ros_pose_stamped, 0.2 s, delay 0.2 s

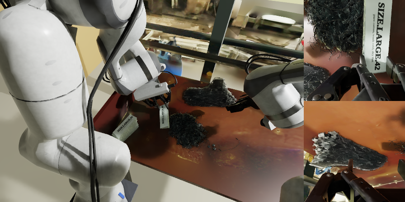R 484 -111 127, 34 45 -83, -79 61 0, 73. L 424 179 49, 2 -42 -91, -35 85 -40, 35. Camera -119 12 731, 61 25 -75, 37 -93 -1
right_pose: {position: {x: 0.4844, y: -0.1111, z: 0.1271}, orientation: {x: -0.422, y: 0.857, z: 0.131, w: 0.264}}
right_gripper: {position: 0.0726}
left_pose: {position: {x: 0.4238, y: 0.1789, z: 0.0490}, orientation: {x: 0.174, y: -0.961, z: 0.212, w: 0.028}}
left_gripper: {position: 0.0352}

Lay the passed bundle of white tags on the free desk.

right_pose: {position: {x: 0.4843, y: -0.1109, z: 0.1271}, orientation: {x: -0.421, y: 0.858, z: 0.132, w: 0.264}}
right_gripper: {position: 0.0722}
left_pose: {position: {x: 0.4399, y: 0.1643, z: 0.0803}, orientation: {x: 0.223, y: -0.957, z: 0.179, w: 0.038}}
left_gripper: {position: 0.0003}
